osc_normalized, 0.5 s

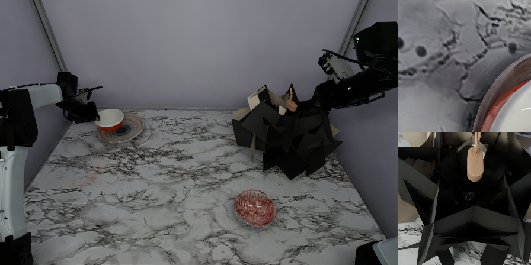R 350 -338 310, 64 14 -75, 24 -97 2, 56. L 588 434 62, 54 -13 -83, 5 -98 18, 38. Camera -184 -2 647, 76 -1 -65, 0 -100 1

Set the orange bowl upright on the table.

[0.000, 0.000, 0.000, 0.000, 0.000, 0.000, -0.20, 0.000, 0.004, -0.009, 0.001, 0.000, 0.004, 0.28]
